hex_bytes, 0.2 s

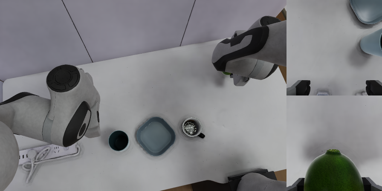R 367 778 374, 0 100 0, 4 0 100, 59. L -168 685 171, 0 100 0, 20 0 -98, 74. Camera 835, 0 95 31, 100 0 0

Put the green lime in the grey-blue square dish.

8267E47C980B8007C9C2B80080080080080080006D
